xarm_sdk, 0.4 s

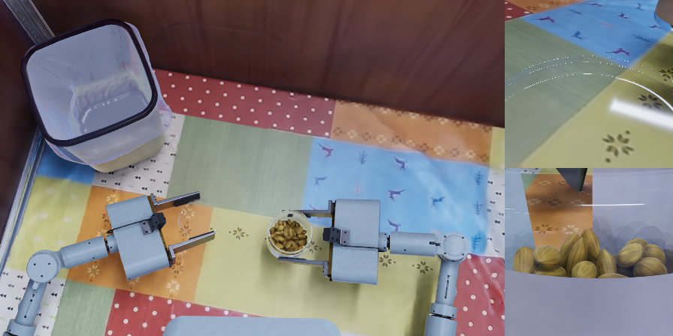R 381 -67 128, 8 97 -25, 100 -8 0, 84. L 423 109 99, 35 -91 -20, -90 -39 18, 85. Camera 202 -1 1206, 28 1 -96, 2 -100 0
right.set_servo_cartesian([381.1, -66.6, 128.3, -179.8, -75.8, 85.1])
right.set_gripper_position(810)
left.set_servo_cartesian([422.6, 109.1, 98.6, 136.9, -74.4, -24.7])
left.set_gripper_position(823)

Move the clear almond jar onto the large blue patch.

right.set_gripper_position(754)
left.set_servo_cartesian([412.2, 93.8, 104.3, 106.7, -59.4, 4.4])
left.set_gripper_position(766)
